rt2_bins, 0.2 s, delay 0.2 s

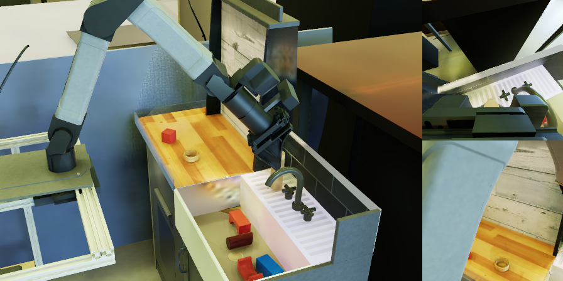R 450 -147 159, 65 -24 -72, -35 -94 0, 26. Camera -40 -1031 761, 31 82 -48, 93 -36 0

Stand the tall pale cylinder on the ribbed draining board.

0 128 128 128 128 128 128 81
